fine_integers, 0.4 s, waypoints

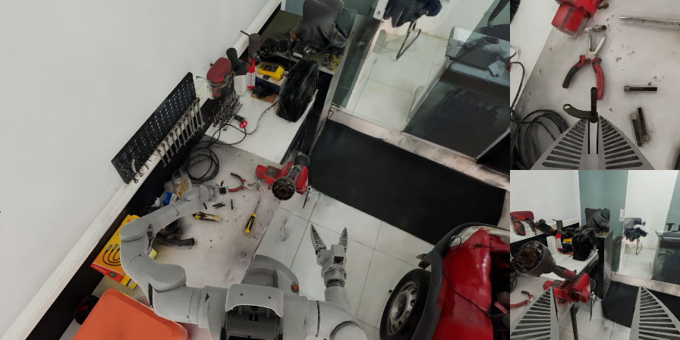R 359 -263 389, 94 -1 -35, 0 -100 1, 119. L 627 237 89, 51 -13 -85, -85 -22 -48, 11. Camera -91 8 1562, 50 3 -86, 10 -99 2
35944,-26275,38870,25715,73,17836,11913,62660,23744,8900,-21645,17977,-7289,1119

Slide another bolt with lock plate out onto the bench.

35944,-26275,38870,25715,73,17836,11901,62656,25607,5012,-21446,17965,-5149,0
